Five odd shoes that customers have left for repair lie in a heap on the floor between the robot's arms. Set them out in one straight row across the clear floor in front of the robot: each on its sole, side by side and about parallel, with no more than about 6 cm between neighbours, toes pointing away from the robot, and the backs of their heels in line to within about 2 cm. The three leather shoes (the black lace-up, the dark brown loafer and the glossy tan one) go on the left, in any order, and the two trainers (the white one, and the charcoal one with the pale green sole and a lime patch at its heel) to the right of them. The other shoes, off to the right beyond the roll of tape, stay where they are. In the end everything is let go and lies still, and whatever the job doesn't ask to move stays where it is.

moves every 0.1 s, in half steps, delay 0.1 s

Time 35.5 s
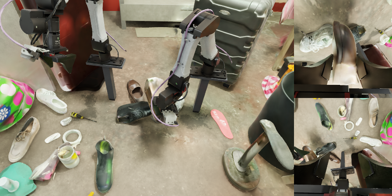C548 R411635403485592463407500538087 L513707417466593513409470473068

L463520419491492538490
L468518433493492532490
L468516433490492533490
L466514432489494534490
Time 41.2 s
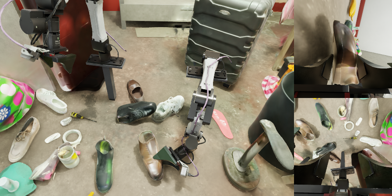C548 R411635403485592463407500538087 L510740357416529453475404486068

L501484488492494504490
L501486488493494502490
L501486488493496502490
L501486488492496501490
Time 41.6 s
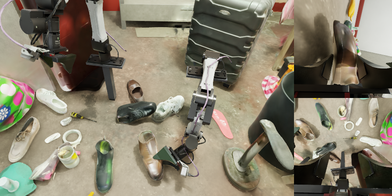C548 R411635403485592463407500538087 L510740356416528453476404486068

L501486488492496501490
L500486490492496501490
L502486491492496501490
L500486493490498503490
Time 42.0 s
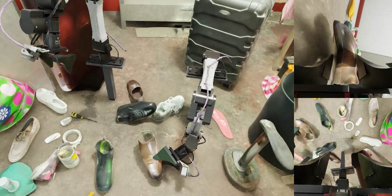C548 R411635403485592463407500538087 L510740356417528452476404485068

L499486494490498503490
L499484494490500503490
L499484494490500503490
L498484496490500503490
